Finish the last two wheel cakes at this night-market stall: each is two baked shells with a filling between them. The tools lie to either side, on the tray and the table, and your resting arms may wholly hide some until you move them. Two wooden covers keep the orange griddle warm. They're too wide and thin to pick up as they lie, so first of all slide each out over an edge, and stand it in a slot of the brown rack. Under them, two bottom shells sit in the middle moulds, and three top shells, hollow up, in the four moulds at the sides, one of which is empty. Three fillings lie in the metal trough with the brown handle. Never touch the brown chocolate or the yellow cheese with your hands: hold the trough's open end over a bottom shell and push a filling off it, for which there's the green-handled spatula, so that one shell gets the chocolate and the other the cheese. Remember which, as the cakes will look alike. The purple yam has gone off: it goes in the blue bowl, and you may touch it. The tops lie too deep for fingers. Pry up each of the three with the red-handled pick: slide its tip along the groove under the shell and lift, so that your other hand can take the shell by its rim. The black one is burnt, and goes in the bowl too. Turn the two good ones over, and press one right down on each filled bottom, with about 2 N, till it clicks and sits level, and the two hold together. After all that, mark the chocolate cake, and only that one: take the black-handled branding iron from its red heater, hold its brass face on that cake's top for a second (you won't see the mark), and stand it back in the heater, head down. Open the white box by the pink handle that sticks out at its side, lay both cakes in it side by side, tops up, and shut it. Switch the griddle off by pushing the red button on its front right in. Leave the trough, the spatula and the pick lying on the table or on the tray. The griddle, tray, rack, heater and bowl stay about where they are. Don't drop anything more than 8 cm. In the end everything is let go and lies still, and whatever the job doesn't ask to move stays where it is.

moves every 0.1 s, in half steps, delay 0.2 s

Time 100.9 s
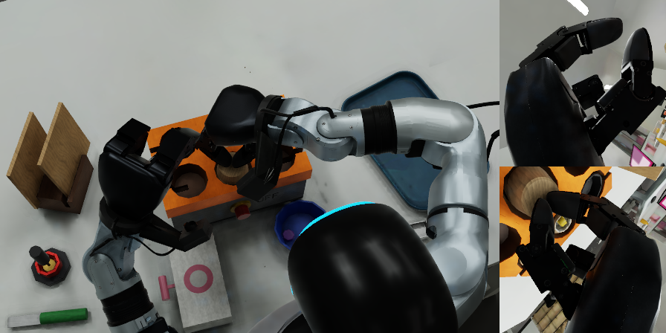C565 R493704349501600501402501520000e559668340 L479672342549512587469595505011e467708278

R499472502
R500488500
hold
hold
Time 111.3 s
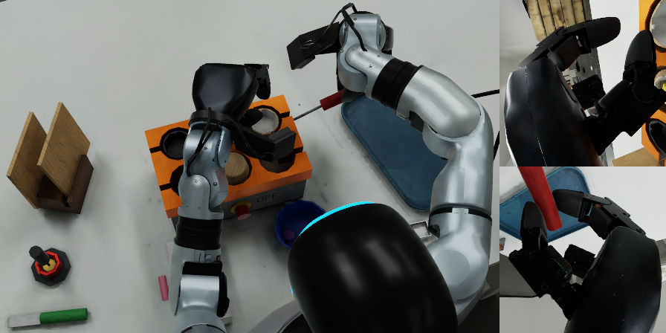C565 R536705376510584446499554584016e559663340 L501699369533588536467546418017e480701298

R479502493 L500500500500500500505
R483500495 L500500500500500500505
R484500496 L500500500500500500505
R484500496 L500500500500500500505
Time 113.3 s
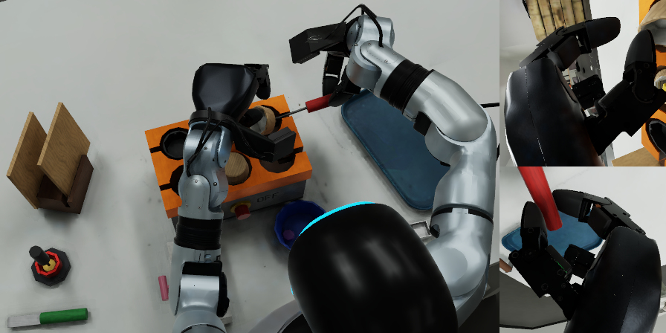C565 R531706375490580441486558580016e561666340 L501699369533588536467546418017e480701298

L500500500500500500505
L500500500500500500505
L500500500500500500505
L500500500500500500505
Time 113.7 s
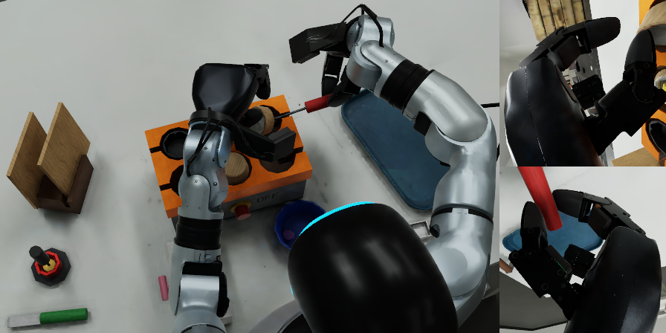C565 R531706375489579440485558580016e561666340 L501699369533588536467546418017e480701298

L500500500500500500505
L500500500500500500505
L500500500500500500505
L500500500500500500505
L500500500500500500505
L500504500503494497505
L499510502509490495505
L502518505511488494500
L505522509512488497500
L508524512507492499496
L509528515
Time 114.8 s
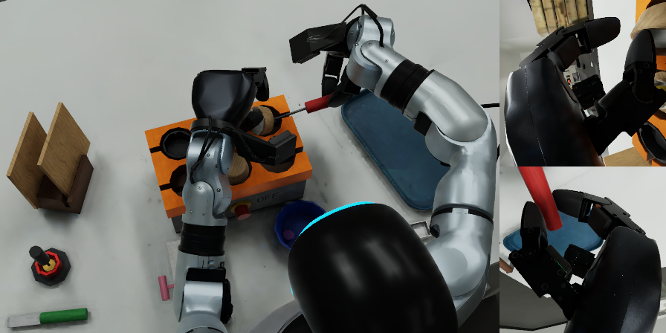C565 R531706375489579440485558580016e562666340 L502701370534585541473550418017e481703296

L507520509502500501483
L505508504502502501484
L504498500502502501492
hold
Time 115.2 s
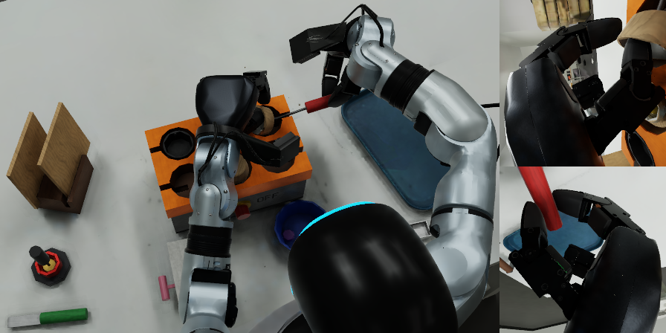C565 R531706375489579440485558580016e562666340 L502705372533584543476552418007e483704296

L504498500
L504498500
L504498500
L504498500
L503492499
L502488501
R516494504 L494478498
R527490509 L489474495
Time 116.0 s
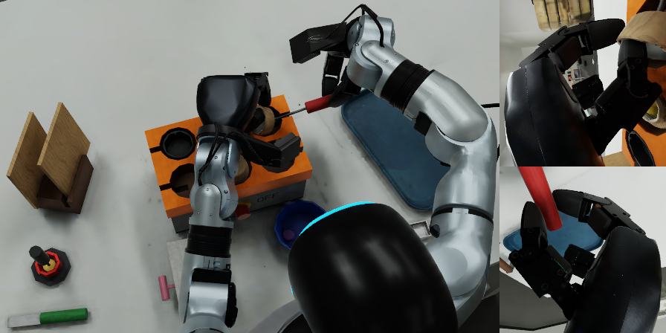C565 R531706375489579440485558580016e562666340 L503705371533584543475552418003e483704296

R531488509 L484472496
R521492507 L487482499
R518492508 L486484496
R518492508 L486484496
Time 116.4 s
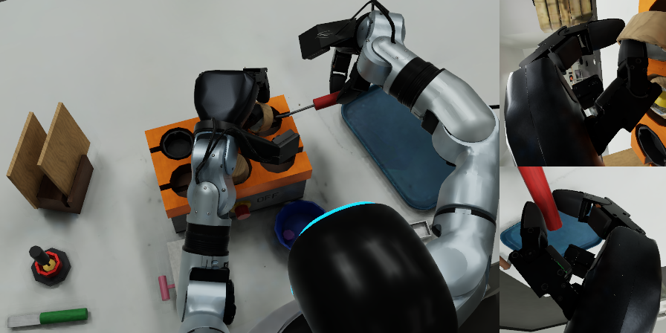C565 R535705376489579439484559579016e564665339 L502701371532584543474552419003e482703297

R522490509 L484482496
R520490509 L486484496
R518492508 L486484496
R518492508 L486484496
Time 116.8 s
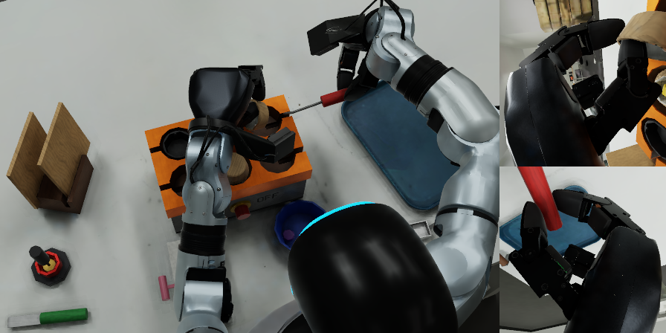C565 R537704376489578439484559579016e565665339 L500699370532584543474552418003e481703297

R517492507 L486486496
R513494505 L490490498
R507496503 L494494500
R505498504 L496498500
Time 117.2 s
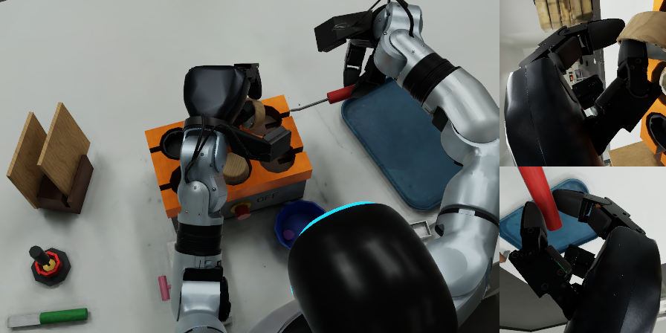C565 R540703377489578439484559579016e566664339 L499696370533584543474552418003e480703297

R505498504 L496498500
R505498504 L497498501
R503498503
hold
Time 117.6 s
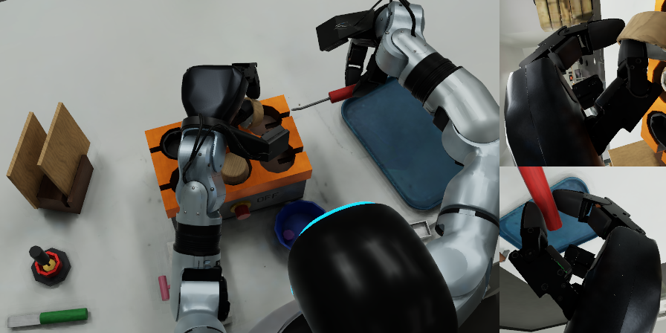C565 R540703377489579439484559579016e566664339 L498696370533584543475552418003e480702297

hold
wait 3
R487488486501496503490 L479498487503502503500
R475478472501494503490 L459494474508504508500
R452458445502488505490 L430486449511508509500
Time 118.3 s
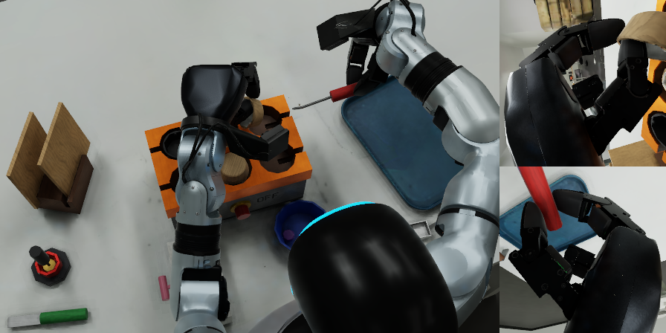C565 R541702378489579440485558580016e566664339 L498696369533584544475552419003e479703296

R432444424501484509490 L413482433513512510500
R423442409501478513490 L401476421512512507500
R420448406500472515490 L402472418508514506500
R419460403501464518490 L406472415499506497500
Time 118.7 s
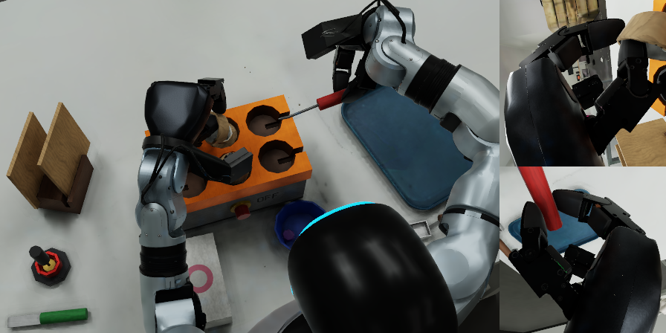C565 R533694369492580441478556580016e568660338 L483694361529583547469555422003e470704290

R418466400502456520490 L405474412493500491500
R415484397505446524490 L423478424491492485500
R416494400507440529490 L439482439489488485500
R419510403506436531490 L466490466494490489500
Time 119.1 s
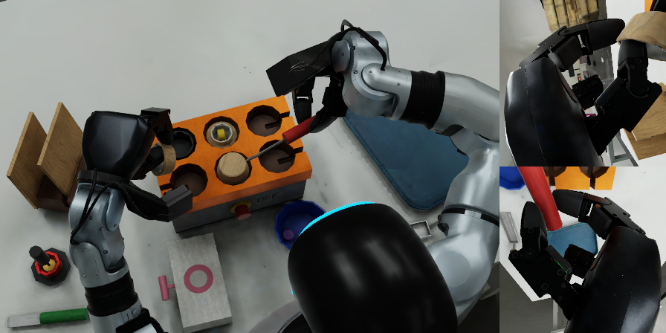C565 R518688352498581441454552572016e566659338 L466690346530584545468554422003e461703280

R422518408508434532490 L481496483496494494500
R428530413510430533490 L492502492
R432540419509430534490 L493504495
R434550424511430535490 L493504495
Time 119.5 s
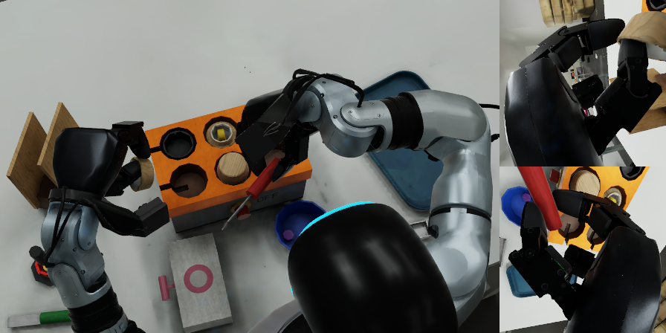C565 R504691335507583444422539549016e559666340 L461688341533583544474553419003e458702276

R433556426511430535490 L493506495
R437568428512430533490 L495504496
R440576431510432533490 L496502498
R444580433510432533490
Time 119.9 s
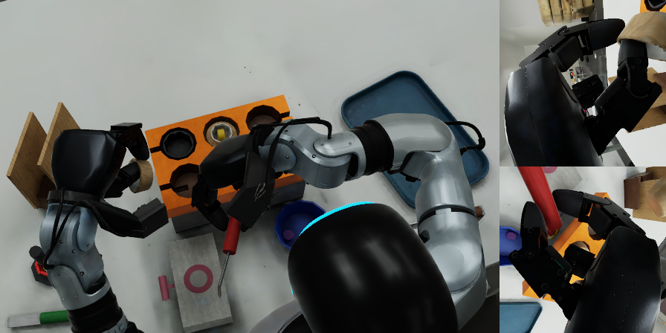C565 R492700320512587453403520511016e552677339 L461688341533584544475553419003e458702276

R444582431508430532490
R462582451506450522490
R481582473503470514490
R495560487500488506490
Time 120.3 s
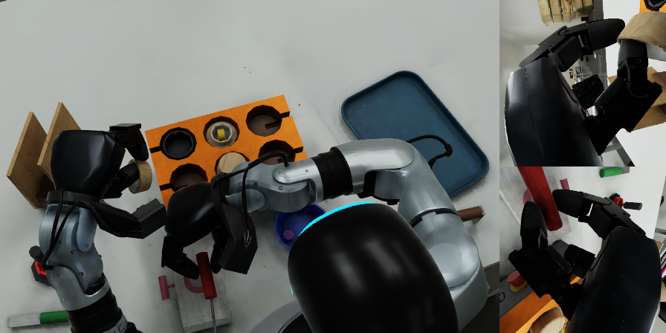C565 R482715309512592464404502473016e544685336 L460688340533584544475553419003e458702276

R498542490497494503490
R500518489495496502490
R500506489495498502490
R505506489496500500524
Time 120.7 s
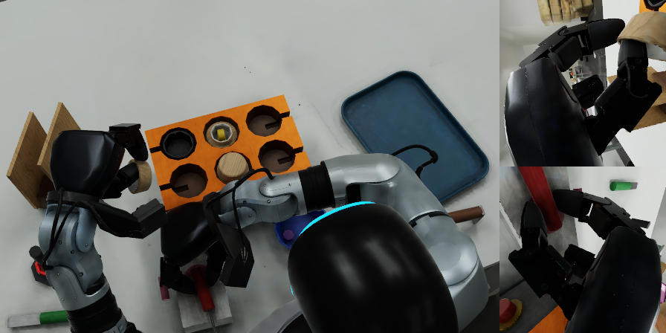C565 R480725308512594467406499465016e541689333 L460688340533584544475552419003e458702276

R504506491496500498524
R503504488496500498517
R505506487495498496513
R507506490495498496510
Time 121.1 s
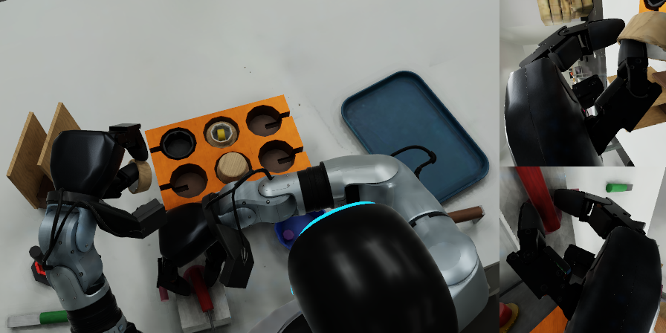C565 R479725308509594467407497464023e541690333 L460688340533584544475552419003e458702276

R508506491495498496509
R508506492495498496508
R508506491495498496507
R508506491495500496507
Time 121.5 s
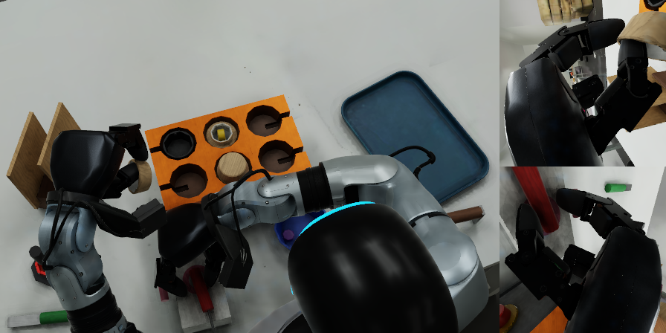C565 R479724308509594467407496465027e541690333 L460688340533584544475552419003e458702276

R508506491495500496507
R507506490495498496507
R507506490495498496507
R508506491495498496507
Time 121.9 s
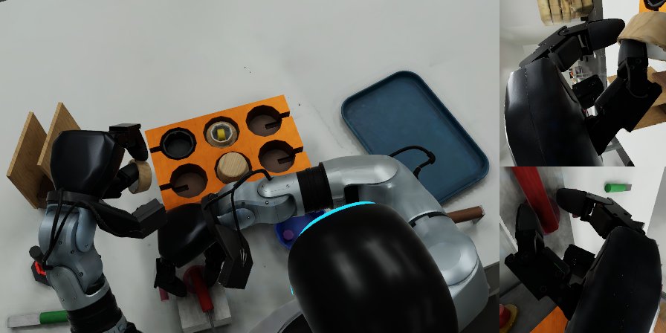C565 R479724308509594467407496465027e541690333 L460688340533584544475552419003e458702276

R508506491495500496507
R508506491495500496507
R507506490495498496507
R508506491495498496507
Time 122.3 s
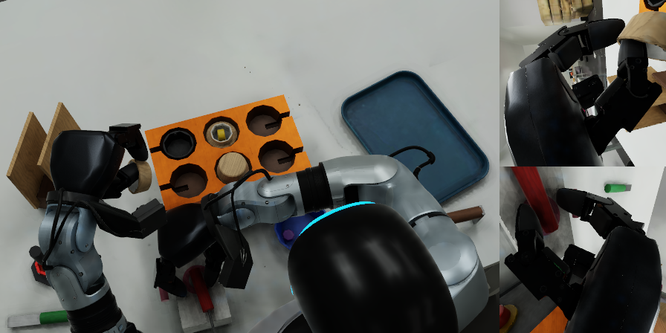C565 R479724308509594466407496465027e541690333 L460688340533584544475552419003e458702276

R508506491495498496507
R508506491495498496506
R508506491495498496506
R508506491495498496507
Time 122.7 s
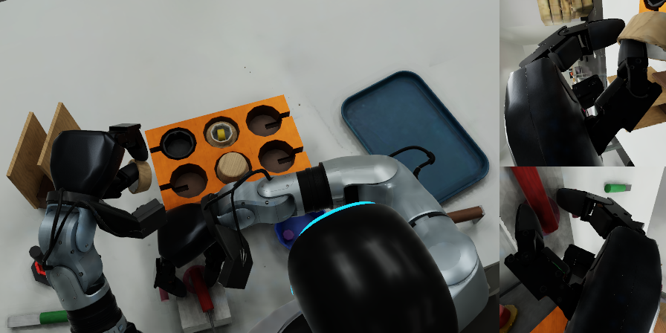C565 R479724308509594466407496464028e541689333 L460688340533584544475552419003e458702276

R508490491495498496507
R508474492495498496506
R512444498495504496507
R507414505494512500506
R517408511494524498505
R528420516492534492505
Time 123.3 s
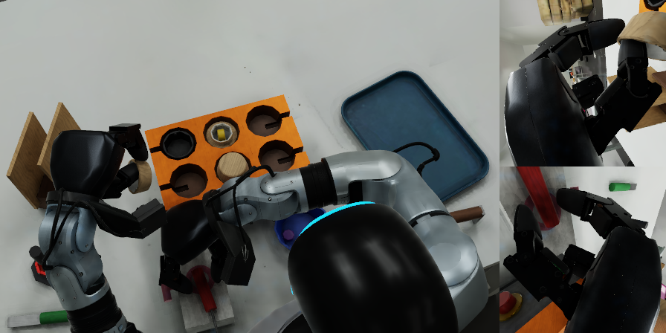C565 R481721309514594468406502466030e542688334 L460688340533584544475552419003e458702276

R536430522491538490505
R538434523492540488505
R539440525494540489505
R540444528492540488505
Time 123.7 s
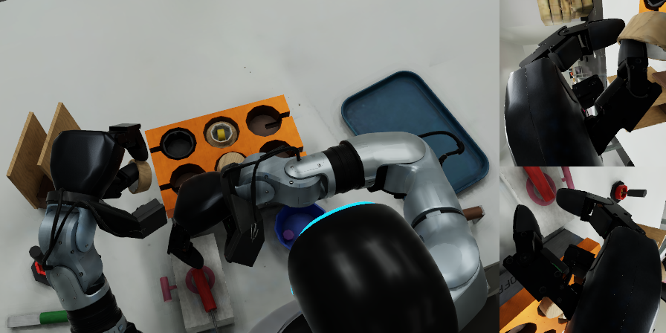C565 R487709314513592463401509486030e548682338 L460688340533584544475552419003e458702276

R541448531492540488505
R543450531492542488500
R557446539485544494509 L516488503509498499500
R570440549478548500508 L531474504520498500500
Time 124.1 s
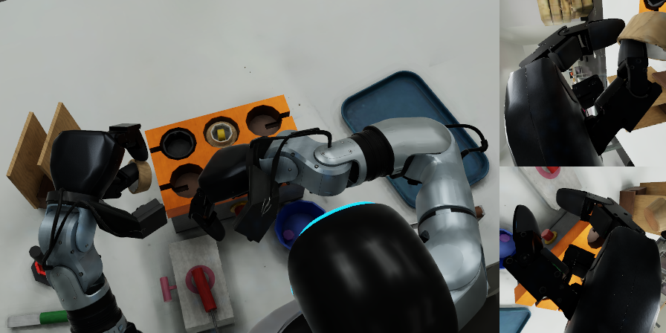C565 R495700320512589457402519511031e555677339 L460688340533584544475552419003e459702276

R578436557465542520517 L559448510540496497500
R577436554456534538516 L578432516555494497500
R555434554454530552521 L589434520567496496500
R533426555460532559517 L588442524571496495500
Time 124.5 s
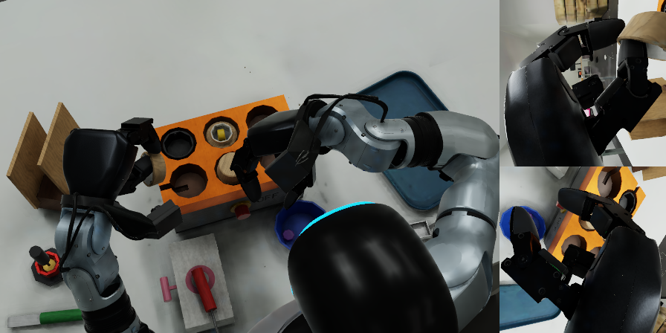C565 R508693330497581441409523536037e568675337 L467682342536574557477566428003e463705277

R509428556461538557516 L580460525572498494500
R495436559460544553512e495546487 L578470526572500494500
R475448554457548549509e471552496 L562488524556502495500
R466460555455552544507 L549496518542504498500
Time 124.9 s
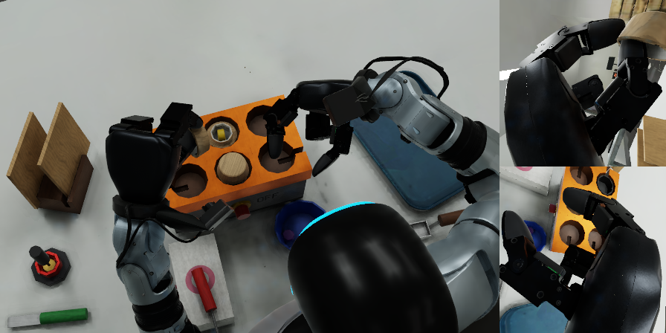C565 R513683340461555427415508552050e578682331 L481672346537540584485592463003e475711280

R453472554455554540506 L531502509522504500500
R444480550454554537506 L522504505508504501500
R452490541462546528505 L514502502
R465496531471536518505 L513502501
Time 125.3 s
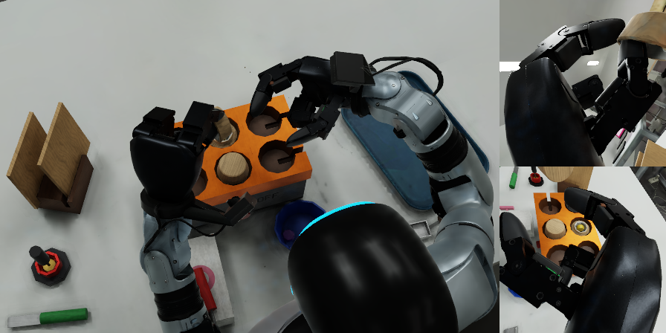C565 R505677349428520434433504574054e570692330 L487671349538519591487598485003e480712280

R484498517485520509505 L513500501
R494498504494508504505 L513500501
R501498498500502500505 L511500500
R498498495500498500505 L506500500
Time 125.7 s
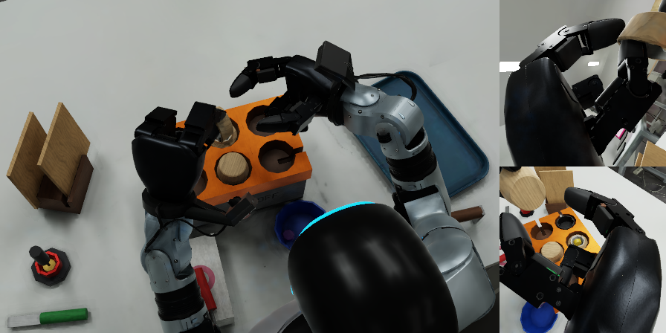C565 R499676354415502448449511585054e559699329 L488671349539519590487598485003e480712280

R499498493502496501505
R499496493
R499496493
R498498495
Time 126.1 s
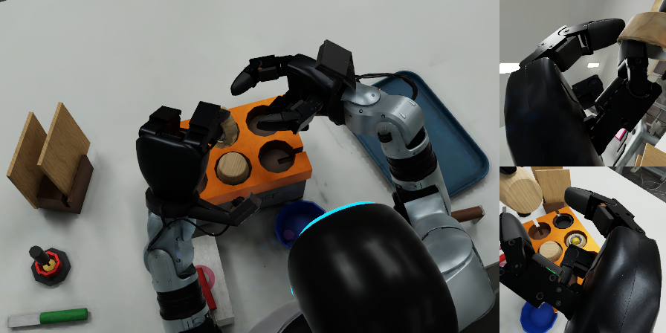C565 R499676355414502449449511586054e559699329 L489671349539519590486598485003e481712281

hold
hold
hold
hold
